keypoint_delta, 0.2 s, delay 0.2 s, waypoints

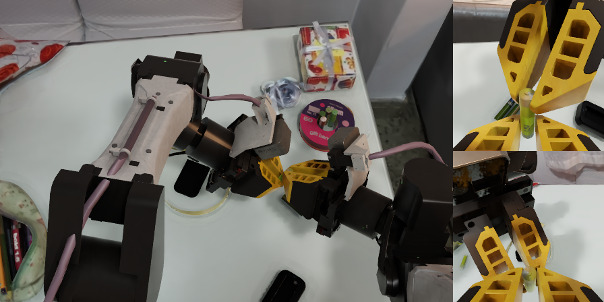R 92 656 305, -80 21 56, 60 35 72, 9. L 69 676 309, 82 51 -25, -17 -19 -97, 9. Camera 786, 0 89 46, 100 0 0

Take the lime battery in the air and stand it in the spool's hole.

R500501499501500503495495495 L500499500498499488502505512
